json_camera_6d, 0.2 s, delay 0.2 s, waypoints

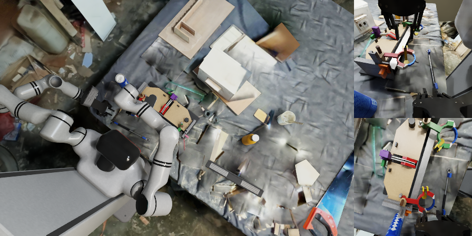R -222 -54 1171, -13 9 99, -35 93 -13, 31. L -357 -33 1264, 58 40 71, -44 89 -15, 21. Camera 1321, 0 -17 -98
{"right": {"position": [-0.222, -0.054, 1.171], "rotation": [0.926, 0.366, 0.090, -0.352, 0.926, -0.134], "gripper": 0.031}, "left": {"position": [-0.357, -0.033, 1.264], "rotation": [0.691, 0.221, -0.689, -0.435, 0.888, -0.151], "gripper": 0.021}}

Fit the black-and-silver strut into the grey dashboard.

{"right": {"position": [-0.222, -0.054, 1.171], "rotation": [0.923, 0.372, 0.095, -0.359, 0.924, -0.134], "gripper": 0.031}, "left": {"position": [-0.363, -0.008, 1.277], "rotation": [0.675, 0.204, -0.709, -0.436, 0.886, -0.160], "gripper": 0.022}}
